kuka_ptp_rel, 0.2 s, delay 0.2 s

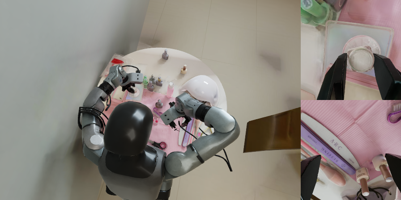R joints -122 -70 113 -23 20 12 62, 243 -131 100, -1 0 -100, 74 67 -1, 80. L joints -82 41 -55 38 -7 33 -75, 369 116 58, 7 -36 -93, -98 -19 -1, 32. Camera -82 -69 897, 44 9 -90, 21 -98 0

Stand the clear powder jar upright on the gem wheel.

R: GRIP(80.7)
L: PTP_REL {A1 0.65, A2 -0.36, A3 -0.01, A4 0.57, A5 0.03, A6 -0.64, A7 0.63}
L: GRIP(0.0)
